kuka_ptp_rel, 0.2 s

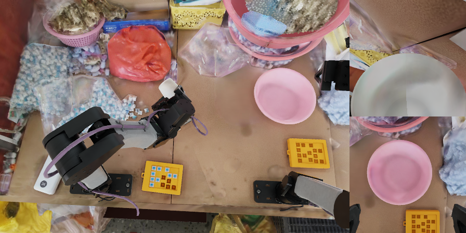R joints -13 75 91 -79 -6 -11, 276 -342 300, 46 0 -89, 1 -100 0, 90. L joints -52 98 34 23 -42 107, 315 81 70, 87 -2 -49, -31 74 -59, 69. Camera -30 53 842, 32 2 -95, 5 -100 0

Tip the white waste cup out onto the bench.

L: PTP_REL {A1 4.40, A2 -6.11, A3 2.11, A4 -10.22, A5 11.12, A6 -6.12}
L: GRIP(62.9)
